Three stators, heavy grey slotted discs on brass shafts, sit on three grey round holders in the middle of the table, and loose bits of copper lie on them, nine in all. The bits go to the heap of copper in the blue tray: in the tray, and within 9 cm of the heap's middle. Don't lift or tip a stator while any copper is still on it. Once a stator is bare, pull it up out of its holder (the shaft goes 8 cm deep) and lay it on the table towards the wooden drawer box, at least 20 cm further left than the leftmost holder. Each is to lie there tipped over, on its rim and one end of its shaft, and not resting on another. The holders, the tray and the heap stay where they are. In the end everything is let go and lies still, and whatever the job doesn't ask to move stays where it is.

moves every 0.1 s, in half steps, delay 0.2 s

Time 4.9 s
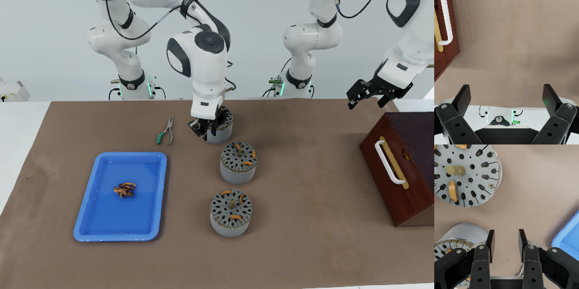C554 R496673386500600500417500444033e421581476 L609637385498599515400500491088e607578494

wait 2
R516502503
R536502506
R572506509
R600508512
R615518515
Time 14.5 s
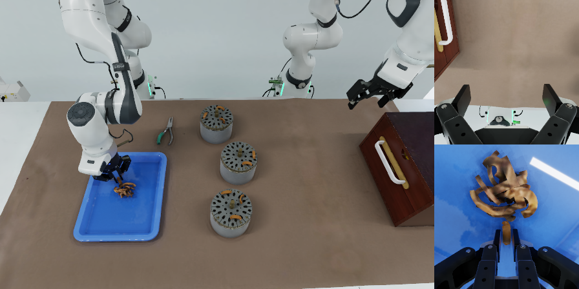C554 R414714367500600500418500443020e406583466 L609637385498599515400500491088e607578494

R514382503
R560370511498512502500
R603372516498520502500
R647396522498530502500
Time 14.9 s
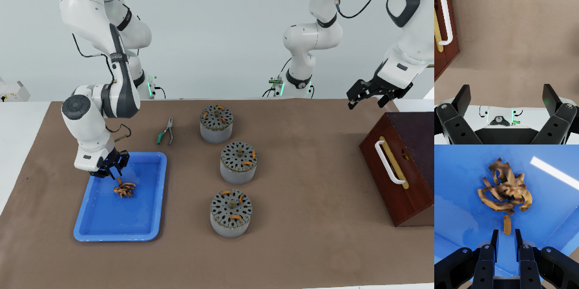C554 R415704367500600501417501444023e406582470 L609637385498599515400500491088e607578494

R669420525498534502500
R673436521500540504500
R669444519500542504500
R666448513500546504500
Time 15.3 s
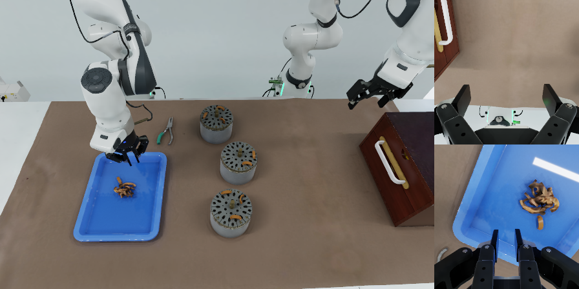C554 R437687370501600501411502455023e408578478 L609637385498599515400500491088e607578494

R664452507498546504500
R668462503500546506500
R672472499500544506500
R668486493500540506500
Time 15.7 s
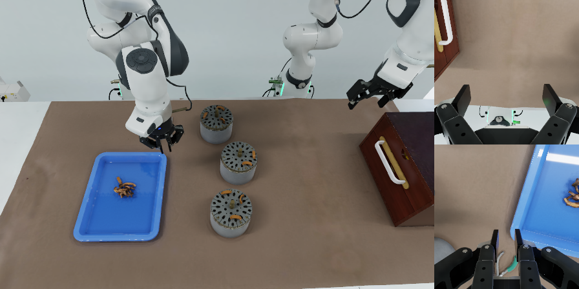C554 R464677375503600501403503476023e413579479 L609637385498599515400500491088e607578494

R663498489498536506500
R639508486498530508500
R617512483498524508500
R585514480498518506500
